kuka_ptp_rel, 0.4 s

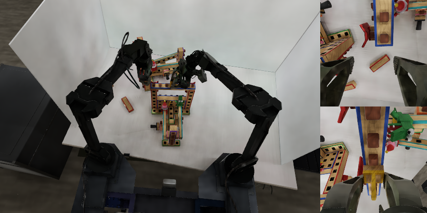R joints 26 14 1 28 65 103, 371 4 240, -3 47 -88, -100 -4 1, 31. L joints -21 9 1 -3 77 -111, 383 128 257, 4 -7 -100, -100 0 -5, 61. Camera -197 31 996, 50 3 -87, 7 -100 1

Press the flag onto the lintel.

R: PTP_REL {A1 0.04, A2 0.00, A3 0.31, A4 0.07, A5 -0.30, A6 -0.13}
R: GRIP(0.0)
L: PTP_REL {A1 2.05, A2 -0.68, A3 -0.48, A4 0.95, A5 -0.16, A6 2.48}
L: GRIP(61.0)
